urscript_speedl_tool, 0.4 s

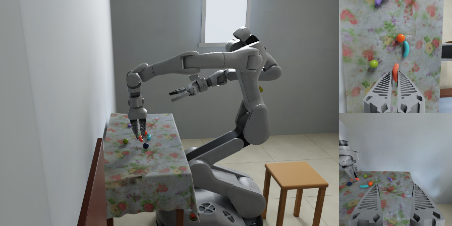R 15 639 2056, -93 36 -10, -11 -1 99, 119. L -163 755 1697, 7 100 4, 99 -8 10, 18. Camera 811, 0 34 94, 100 0 0

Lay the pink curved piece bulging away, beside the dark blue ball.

speedl(in_tool([0.000, 0.000, 0.000, 0.00, 0.00, 0.00]), a=5) # right
rq_move(2) # right
speedl(in_tool([0.002, 0.002, 0.012, 0.00, 0.00, 0.00]), a=5) # left
rq_move(227) # left
